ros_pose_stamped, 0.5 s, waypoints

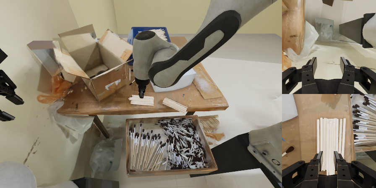R 384 52 65, 3 2 -100, -95 32 -3, 22. L 246 471 286, 0 0 -100, -100 6 0, 46. Camera -5 150 561, 61 -15 -78, -23 -97 0
right_pose: {position: {x: 0.3841, y: 0.0523, z: 0.0648}, orientation: {x: -0.584, y: 0.812, z: -0.003, w: 0.019}}
right_gripper: {position: 0.0216}
left_pose: {position: {x: 0.2455, y: 0.4708, z: 0.2865}, orientation: {x: 0.686, y: -0.728, z: 0.000, w: 0.001}}
left_gripper: {position: 0.0457}

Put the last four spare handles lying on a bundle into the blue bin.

right_pose: {position: {x: 0.3795, y: 0.0510, z: 0.0646}, orientation: {x: -0.582, y: 0.813, z: 0.004, w: 0.004}}
right_gripper: {position: 0.0213}
left_pose: {position: {x: 0.2457, y: 0.4708, z: 0.2868}, orientation: {x: 0.686, y: -0.728, z: 0.000, w: 0.001}}
left_gripper: {position: 0.0459}
